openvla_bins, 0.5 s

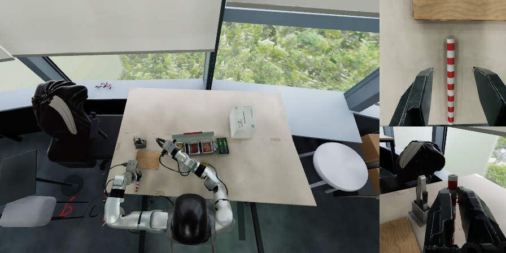R -170 77 907, -82 -50 27, 56 -79 25, 8. L -308 283 977, 4 16 99, 100 5 -5, 40. Camera 1050, -1 -43 -90

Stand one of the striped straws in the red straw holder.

132 138 151 128 128 128 0 128 128 128 128 128 128 124
